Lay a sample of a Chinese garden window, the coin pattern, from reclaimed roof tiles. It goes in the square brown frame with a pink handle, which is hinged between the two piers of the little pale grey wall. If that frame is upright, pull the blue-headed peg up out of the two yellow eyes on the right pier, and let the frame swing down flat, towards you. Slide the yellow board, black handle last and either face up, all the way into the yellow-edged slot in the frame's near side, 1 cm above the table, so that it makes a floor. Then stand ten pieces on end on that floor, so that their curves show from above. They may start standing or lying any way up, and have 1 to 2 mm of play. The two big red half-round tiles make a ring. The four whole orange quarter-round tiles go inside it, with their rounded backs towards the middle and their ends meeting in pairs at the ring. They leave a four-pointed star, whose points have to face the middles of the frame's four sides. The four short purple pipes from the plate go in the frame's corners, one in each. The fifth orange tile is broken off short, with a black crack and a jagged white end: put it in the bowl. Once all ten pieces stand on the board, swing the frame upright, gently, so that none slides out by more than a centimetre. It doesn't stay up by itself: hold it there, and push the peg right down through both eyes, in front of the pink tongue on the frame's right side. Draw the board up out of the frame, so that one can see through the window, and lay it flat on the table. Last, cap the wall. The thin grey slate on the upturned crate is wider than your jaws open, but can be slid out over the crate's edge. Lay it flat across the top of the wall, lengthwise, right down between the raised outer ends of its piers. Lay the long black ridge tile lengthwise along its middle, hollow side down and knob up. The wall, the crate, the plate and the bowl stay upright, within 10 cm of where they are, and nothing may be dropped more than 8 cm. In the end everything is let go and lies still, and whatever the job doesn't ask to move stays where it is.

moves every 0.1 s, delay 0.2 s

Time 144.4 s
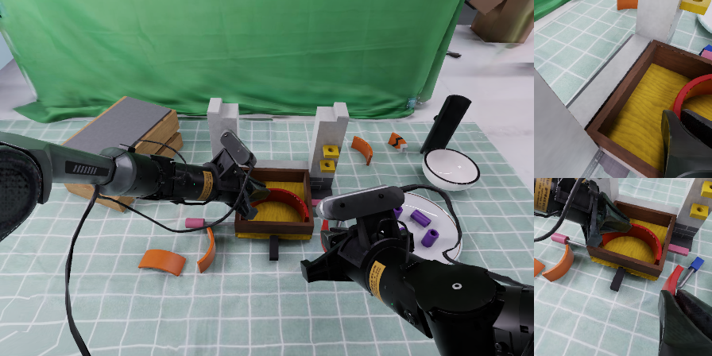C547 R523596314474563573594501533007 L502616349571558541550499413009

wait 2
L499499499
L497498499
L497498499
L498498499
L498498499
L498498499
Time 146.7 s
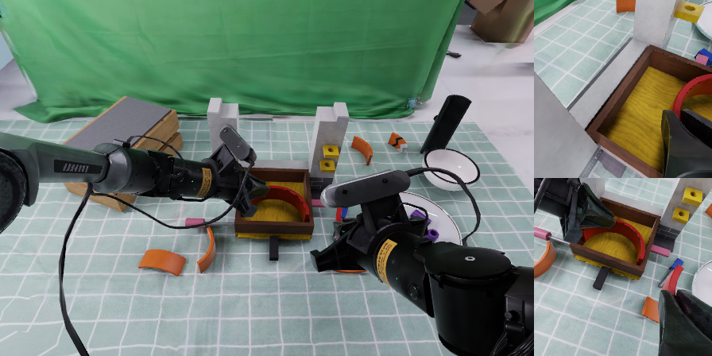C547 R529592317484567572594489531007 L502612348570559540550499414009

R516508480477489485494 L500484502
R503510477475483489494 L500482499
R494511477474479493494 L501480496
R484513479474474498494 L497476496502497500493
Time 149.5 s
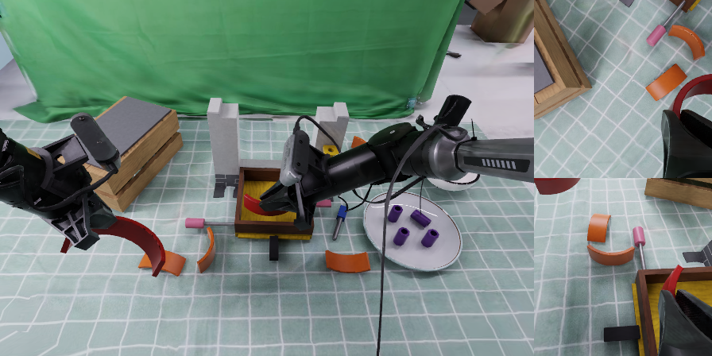C547 R499606335422562509509497600007 L447591313522592531563511423009

L546504538508524470493
L538508547511518472493
L526508542511511478493
L517507535509506483493
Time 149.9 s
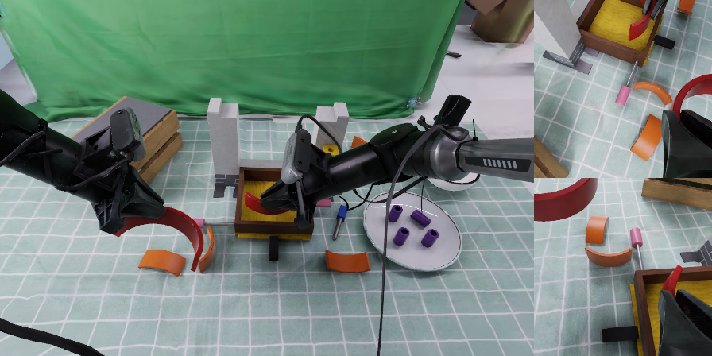C547 R499606336422561510511498599007 L463592319557580518535495406009

L509502521506503490493
L505499511503501494493
L503498505501500496493
L503498504500500497493
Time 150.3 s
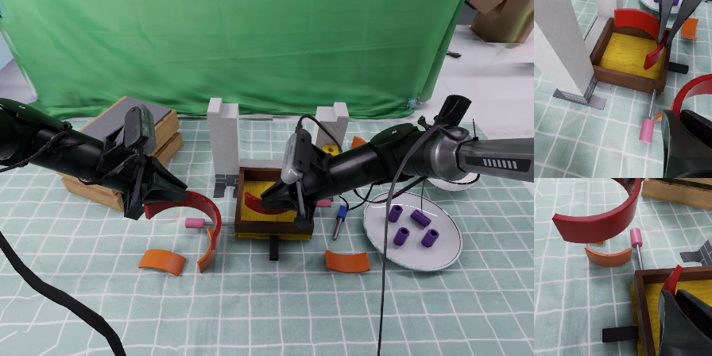C547 R499606336422561510511498599007 L469596330573566519525500403008

L503499503
L502499503
L502499502
L502499501
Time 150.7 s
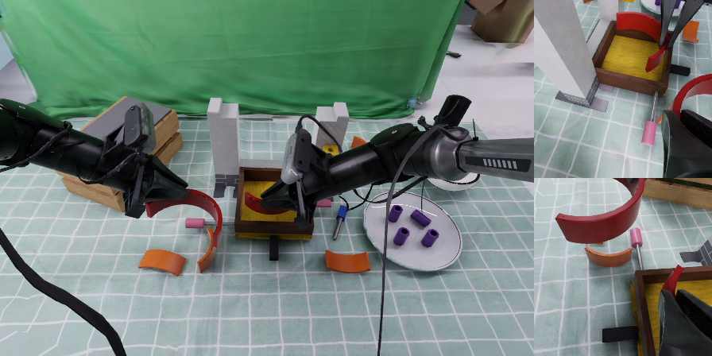C547 R499606336422561510511498599007 L469596331573565520526500403008

hold
hold
hold
hold
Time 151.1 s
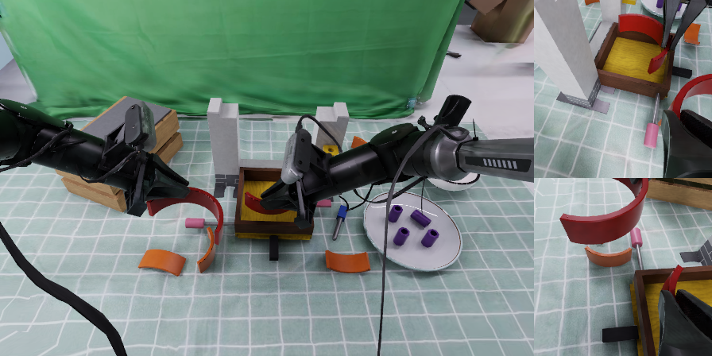C547 R499606336422561510511498599007 L470596332574564520526500403008

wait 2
R501502499
R502504498498501500494
R501507498
R501509499
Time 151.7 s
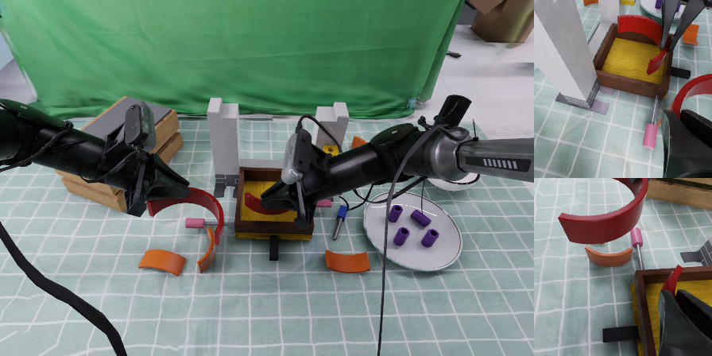C547 R499606335422561509511498599007 L470596332575564519526500403008

R500508500
R502509498
R504510497
R504509497
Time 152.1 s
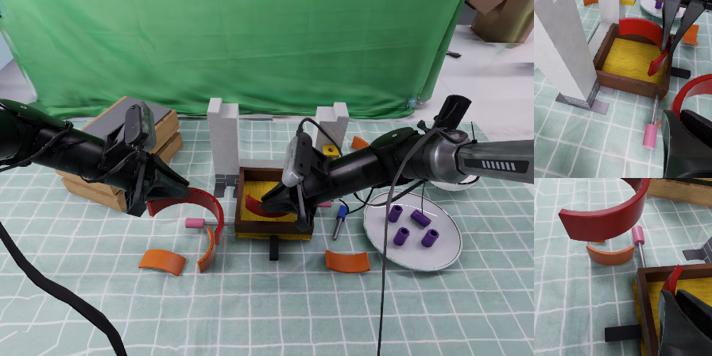C547 R499607335421561509511499599007 L470596332575564519526500403008

R504508497
R504508497
R504507498
R502507500
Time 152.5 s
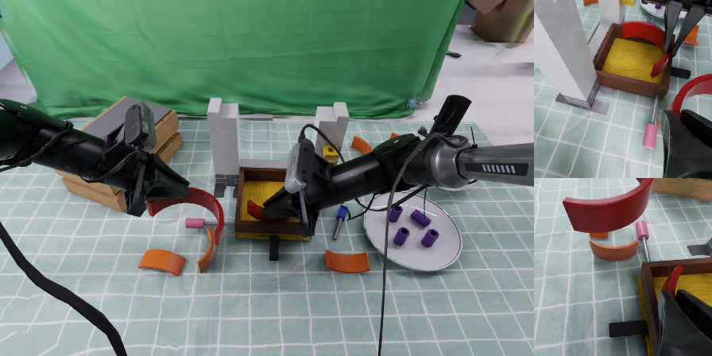C547 R500609333421561508511500599007 L470596332575564519526500403008

R500508501
R500507500
R500506500
R500505500
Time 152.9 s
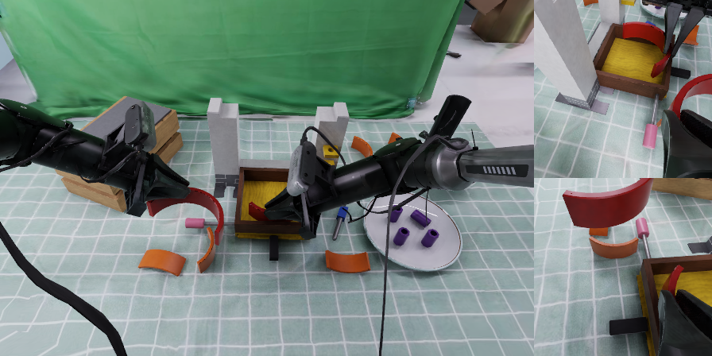C547 R501610333421561509511500599007 L470596332575564519526500403008

R500505500
R500505501
R500505500
R500503500
hold
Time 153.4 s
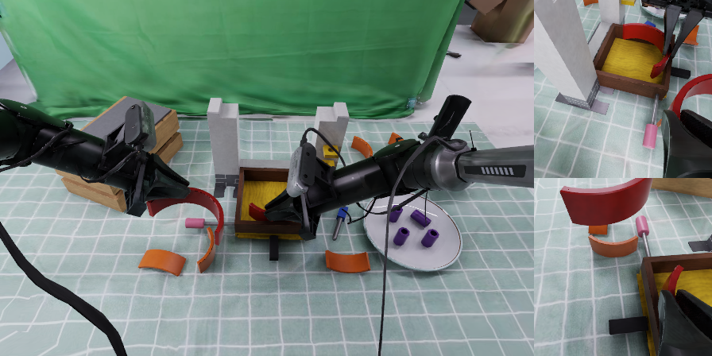C547 R501611333421561509511500599007 L470596332575564519526500403008

hold
hold
R500501500500500500514 L503495499499496503493
R500500500500500500508 L507491497497492506493
R507490499500500500505 L513484503498480508493
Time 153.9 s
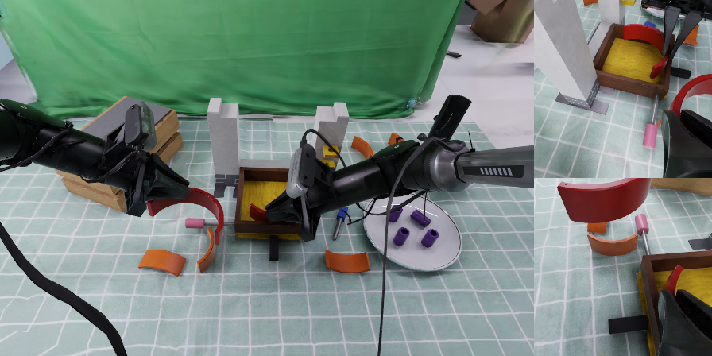C547 R501611334422561509512500599008 L470596332574564520526500403008

R513480498 L518481509500471509493
R531473494500505500500 L521486521504464505493
R547470490499509500500 L522492530507461500493
R562473486498516499500 L517498534511461497493
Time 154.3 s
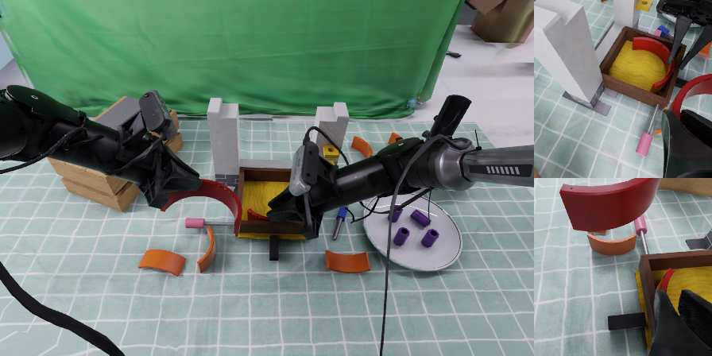C547 R503609334422561510513499599015 L476590332565569532544500410008

R570476485498520499500 L513499535513461496493
R569480492498522499500 L508497530514462494493
R566483501499522499500 L505496527514463493493
R551487506499518499500 L503500521513468493493
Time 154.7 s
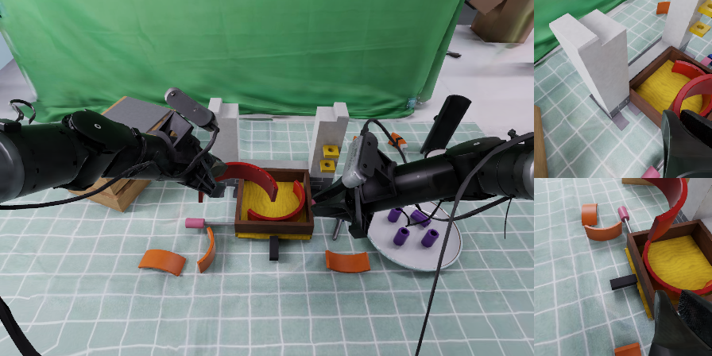C547 R523600331425562524531501595015 L484591342547564561575508434008

R539490506500514499500 L503502518513471494493
R522494503500508499500 L509507517512476494493
R512497500500504499500 L514511518512480496493
R505498499 L515514517510484496493
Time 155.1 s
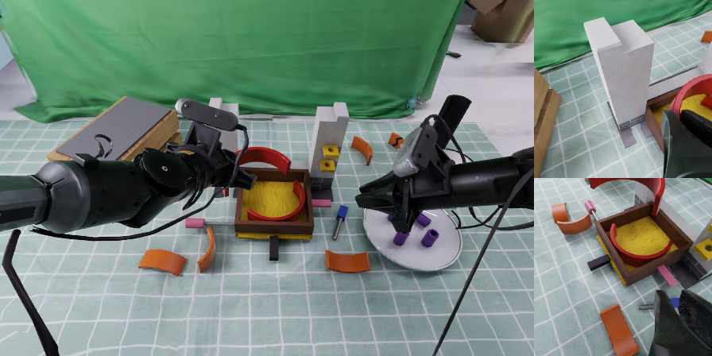C547 R538596333431562537548502588015 L487592348529555579591508460008

R504498499 L514512514509487496493
R504498499 L507511510508492497493
R503498499 L503510507507495498493
R502499499 L500503505506497498493
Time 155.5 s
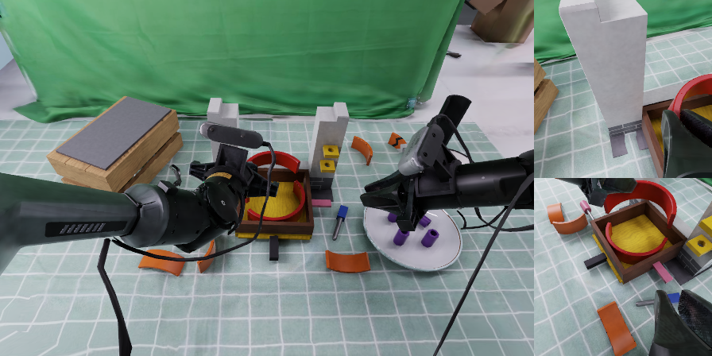C547 R540596333432562538550502586015 L493602352515548586597508478008

L500496504506499500493
L499491503505499500493
L499491502505499501493
L499491502505500501493
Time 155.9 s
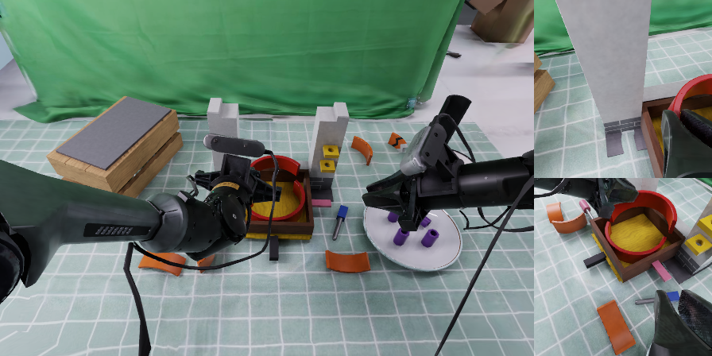C547 R541596333433563539551501586015 L494605353513547587598506482008

L499491502505500501493
L498493502504500500493
L499495501
L499497500
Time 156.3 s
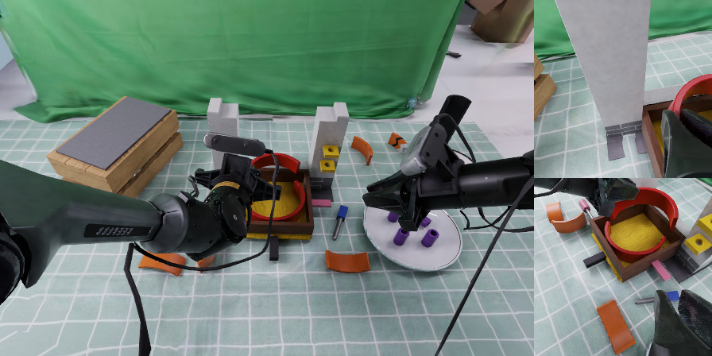C547 R541596333433563539551501586015 L494604354513544589598507482008

L500498500
hold
hold
L502499502
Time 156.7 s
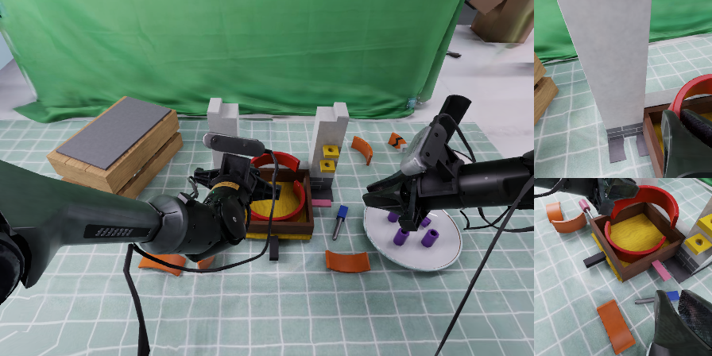C547 R541596333433563539551501586015 L494604354513543589598508482008

L504500504500501500493
L504500504
L504503504
L503508503
L502508502
L501508503
L500509503
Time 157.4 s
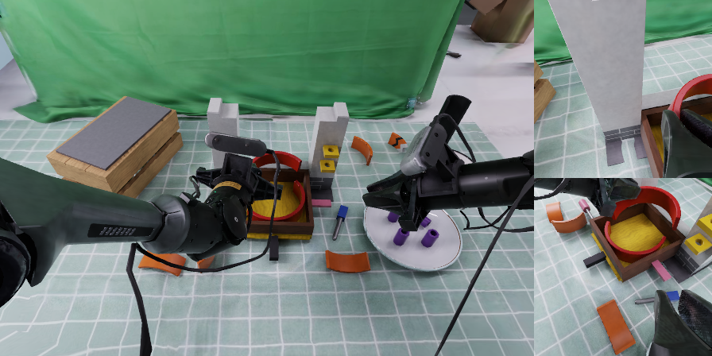C547 R541596333433563539551501586015 L495604354514543589598508481008

L498509502
L496507502
L494506501
L493506500
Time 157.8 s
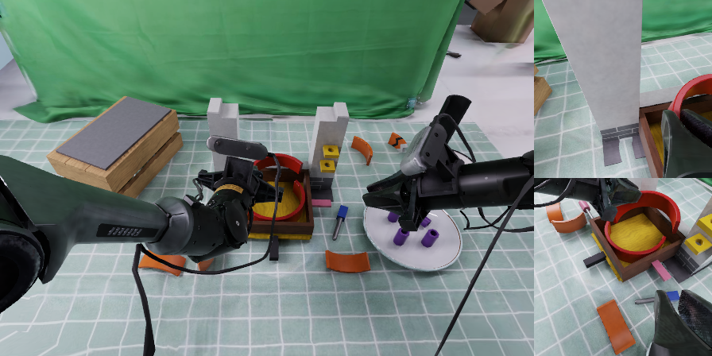C547 R541596333433563539551501586015 L495606355515542589598507481008

L493506499
L494505498
L495504497
L496503496
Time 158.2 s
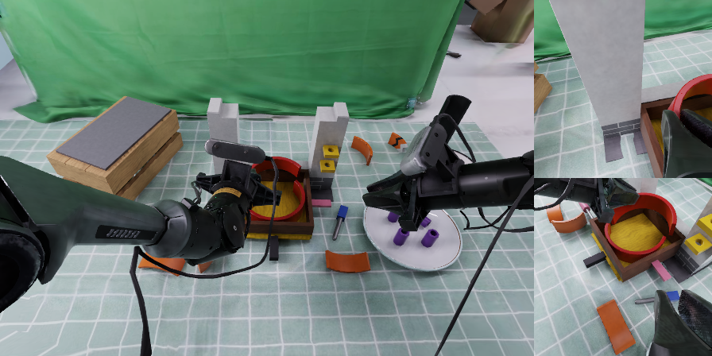C547 R541596333433563539551501586015 L494607354515543589598507480008

L497502496
L498501495
L498501495
L498501495
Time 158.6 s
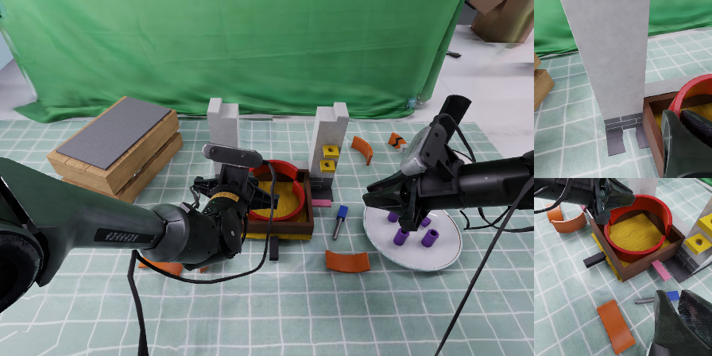C547 R541596333433563539551501586015 L493608353514543589598507481008

L498502495
L498503495
L499505496
L499506497
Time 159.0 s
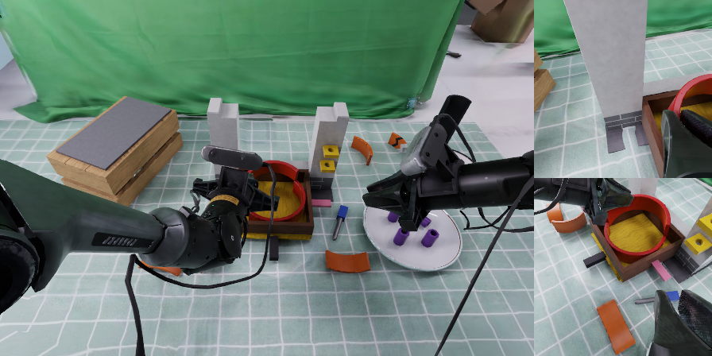C547 R541596333433563539551501586015 L493607351514542590598507481008

L499507498
L499508498
L500508499
L500509500
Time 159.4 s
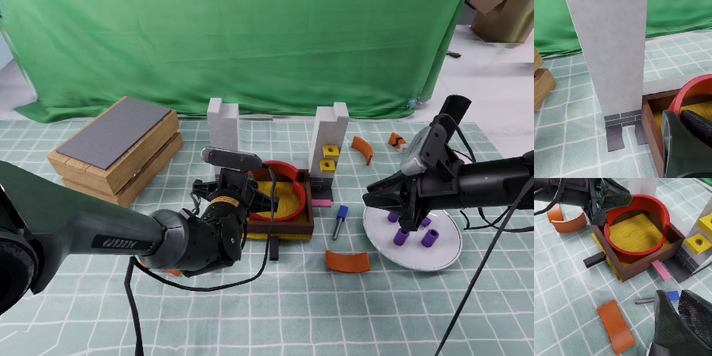C547 R541596333433563539551501586015 L493607351514542590598507481008

L500509500497500501493
L500509500496501501493
L500510500495501501493
L500511501493501501493
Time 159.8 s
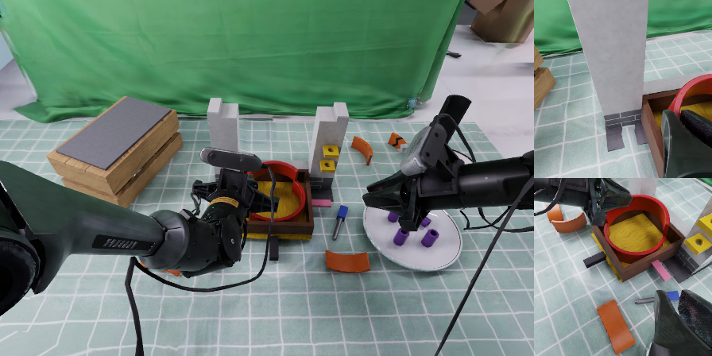C547 R541596333433563539551501586015 L493608351514541590598506482008

L501511500492501501493
L501512500492501501493
L501512500490501500493
L500513501489501500493
L500514501487501500493
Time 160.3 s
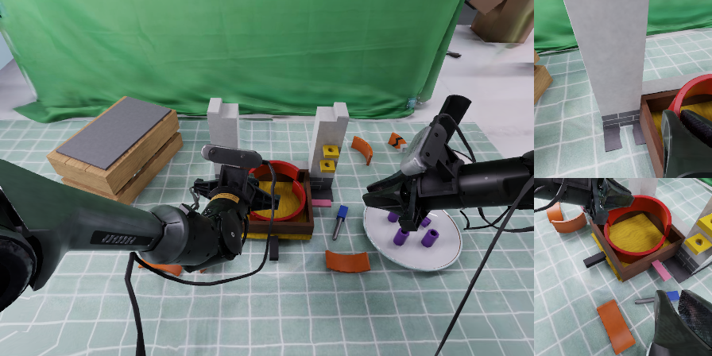C547 R541596333433563539551501586015 L494608352515544588598505481008

L500515501487502500493
L500514499489502501493
L499514498492502501493
L499513497494501501493
